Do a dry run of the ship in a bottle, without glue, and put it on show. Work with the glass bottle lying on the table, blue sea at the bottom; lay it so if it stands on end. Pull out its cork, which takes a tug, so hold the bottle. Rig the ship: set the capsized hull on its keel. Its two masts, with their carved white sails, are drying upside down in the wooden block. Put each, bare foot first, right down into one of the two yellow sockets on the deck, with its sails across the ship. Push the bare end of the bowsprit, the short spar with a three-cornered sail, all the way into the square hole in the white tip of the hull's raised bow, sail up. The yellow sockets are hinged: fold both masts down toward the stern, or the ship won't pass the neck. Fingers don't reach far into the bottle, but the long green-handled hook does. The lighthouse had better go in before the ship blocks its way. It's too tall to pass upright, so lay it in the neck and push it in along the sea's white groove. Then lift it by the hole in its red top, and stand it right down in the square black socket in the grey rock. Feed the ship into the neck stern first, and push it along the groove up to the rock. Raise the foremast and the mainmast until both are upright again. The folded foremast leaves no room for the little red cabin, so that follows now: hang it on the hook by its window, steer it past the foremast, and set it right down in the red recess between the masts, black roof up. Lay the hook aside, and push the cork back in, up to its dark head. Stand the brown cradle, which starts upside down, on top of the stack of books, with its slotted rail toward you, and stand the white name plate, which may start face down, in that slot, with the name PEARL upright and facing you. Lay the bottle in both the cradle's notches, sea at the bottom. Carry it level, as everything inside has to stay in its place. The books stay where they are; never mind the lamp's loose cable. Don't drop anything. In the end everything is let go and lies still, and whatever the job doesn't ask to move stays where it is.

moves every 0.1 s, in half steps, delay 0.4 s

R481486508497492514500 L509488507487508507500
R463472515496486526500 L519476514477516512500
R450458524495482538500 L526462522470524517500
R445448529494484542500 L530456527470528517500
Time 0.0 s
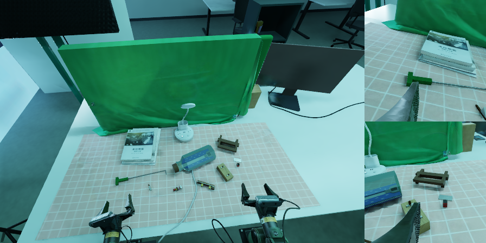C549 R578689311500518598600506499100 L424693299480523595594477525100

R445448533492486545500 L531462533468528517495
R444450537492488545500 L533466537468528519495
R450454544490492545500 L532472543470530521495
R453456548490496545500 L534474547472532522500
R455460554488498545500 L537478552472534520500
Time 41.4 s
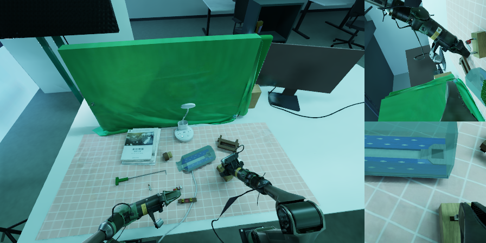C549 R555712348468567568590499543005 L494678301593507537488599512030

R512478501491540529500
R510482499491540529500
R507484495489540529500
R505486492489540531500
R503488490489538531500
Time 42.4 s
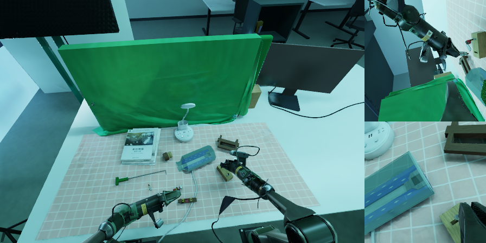C549 R558703349484567573595531493005 L494678301593507537488599512030

R482496474483528535500
R478496472481526534500
R475496470481526534500
R471494467479526534500
R467494465479524534500
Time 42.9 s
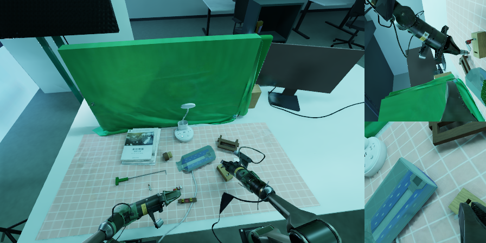C549 R556702345486572568581548466005 L494678301593507537488599512030

R465494465479524536500
R459492462476522538500
R457492462476522538500
R453488460476520538500
R452486457474520538500
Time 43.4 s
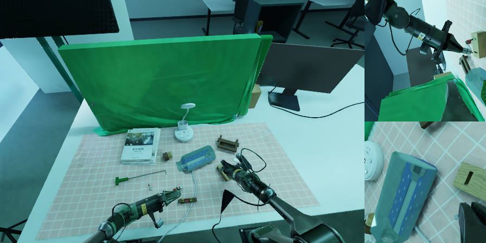C549 R551702340481577560561558445005 L494678301593507537488599512030

R448484457474518540500
R446482455472516540500
R444478453472514540500
R442474453472514540500
R440470450470512539500
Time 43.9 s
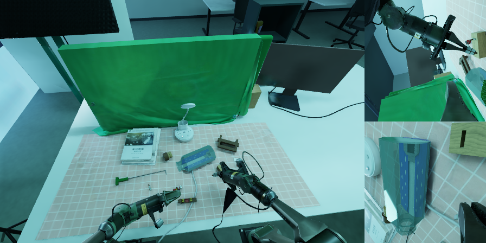C549 R544701333470581551537559428005 L494678301593507537488599512030

R438468450470510539500
R438464448470508539500
R438460448470508539500
R439454446468506539500
R439450446468506539500
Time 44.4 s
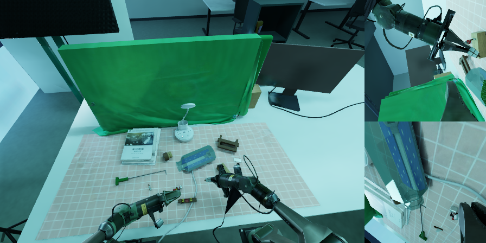C549 R534697325454580539514550415005 L494678301593507537488599512030

R441446444468504541500
R441442444468502541500
R443438443468500541500
R443434441468498541500
R462450458477498528500
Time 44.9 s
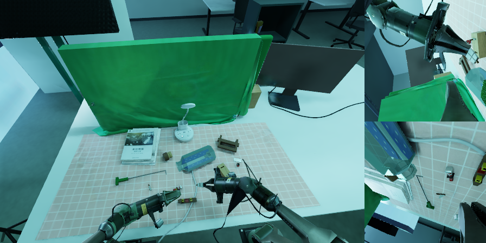C549 R524690316436573526498533406005 L494678301593507537488599512030

R478468476486498517500
R491482489495500508500
R495488491497500506500
R495490491
R497490494
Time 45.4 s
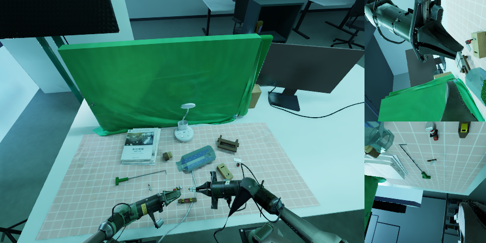C549 R515681308422560516492515401005 L494678301593507537488599512030

R497494494
R498496496
hold
hold
hold
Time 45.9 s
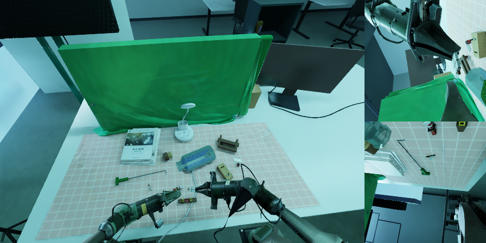C549 R514679308420558515491513401005 L494678301593507537488599512030

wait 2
L518502506
L533504511
L529502511
L527502515502500498495
L527504515502500498495
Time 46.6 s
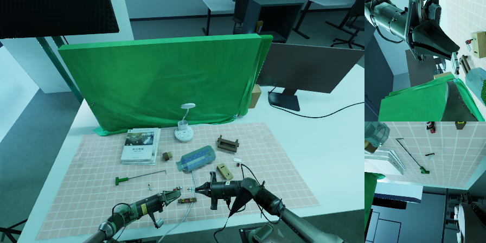C549 R514679307420558515491513401005 L494678301593507537488599512030

L529500513502500498495
L521496508
L517496508502500498495
L515500507
L517500508
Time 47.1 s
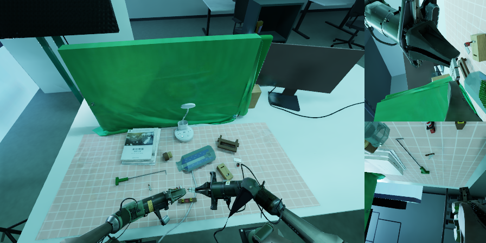C549 R514679307420558515491513401005 L500680303593508536487599511025

L517500508
L517500508
L516500505
L510498503
L506498501
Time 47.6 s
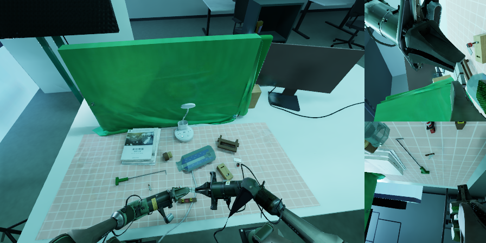C549 R514679307420558515491513401005 L503680305593508536487599511020

hold
hold
hold
L502498500500500500495
L502498500500500500495
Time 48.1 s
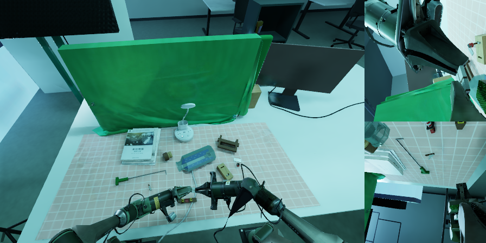C549 R514679307420558515491513401005 L505680306593508536488599511020

L502498500500500500495
hold
hold
hold
hold
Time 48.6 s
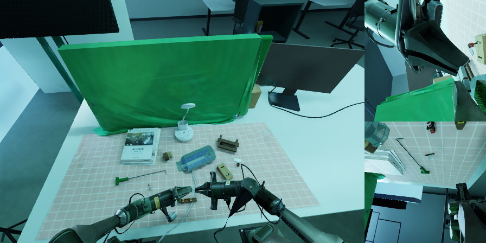C549 R514679307420558515491513401005 L505680306593508536487599511015

hold
L500500500500500500495
L498500500500500498495
L500500500500500498495
L500500500500500500495
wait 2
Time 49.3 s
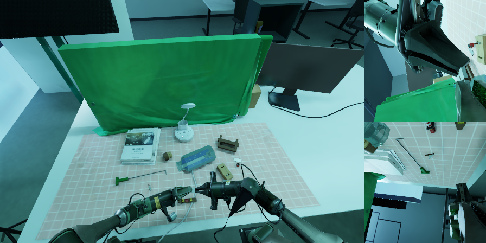C549 R514679307420558515491513401005 L506680306593508536487599511008

hold
L498502500500500500506
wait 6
R500500500500500500514
R500500500500500500508
hold
hold
hold
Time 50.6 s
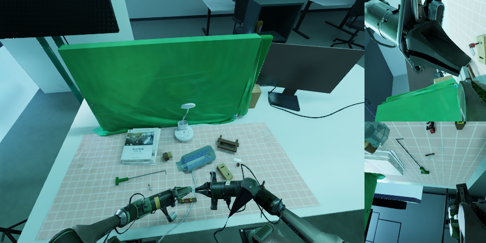C549 R514679307420558515491513401008 L506680306593507536488599512003

hold
hold
R500500500500500500516
R500500500500500500516
R500500500500500500508
hold
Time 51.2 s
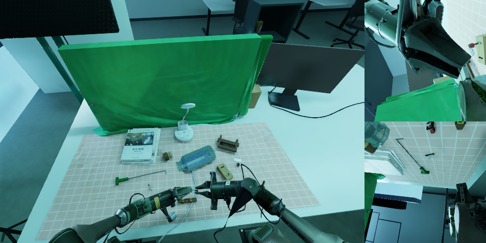C549 R514679307420558515491513401014 L506680306593507536488599511003

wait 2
R522488498
R545474496
R564486506507502489500 L511520515499498514500
R573506517512504479500 L522540528495494528500
R571532533519506470500 L529554539494492540500
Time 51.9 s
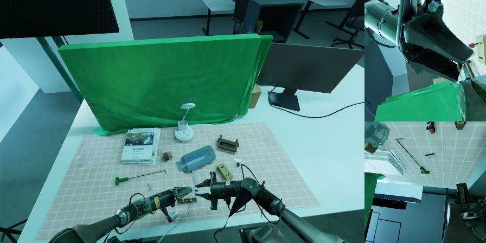C549 R514679307420558515491513401029 L506680306593507536488599511004

R566548542521508466500 L529556539496490542500
R549544537519506470500 L519542534497492532500
R552548541519506468500 L515540532497492532500
R562552548521506464500 L517542530497492536500
R552544541519506472500 L514534523497492530500
